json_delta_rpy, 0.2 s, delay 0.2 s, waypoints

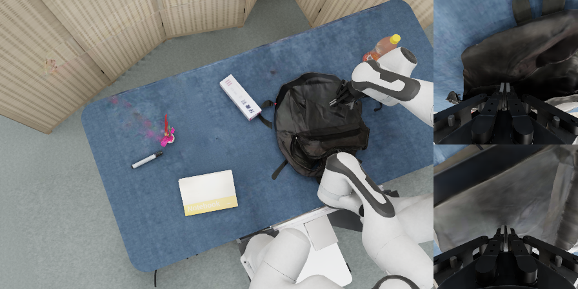R 461 -196 97, -7 45 -89, -94 26 21, 1. L 269 -145 84, 58 -23 -79, 36 93 -1, 1. Camera 248 360 1383, 15 -5 -99, -31 -95 0

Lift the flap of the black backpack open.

{"right": {"position": {"x": 3.8, "y": -1.2, "z": -24.0}, "rotation": {"roll": -1.3, "pitch": 0.6, "yaw": 0.5}, "grip": 0.00}, "left": {"position": {"x": 23.7, "y": 8.0, "z": 35.0}, "rotation": {"roll": -0.1, "pitch": -1.7, "yaw": -0.3}, "grip": 0.00}}
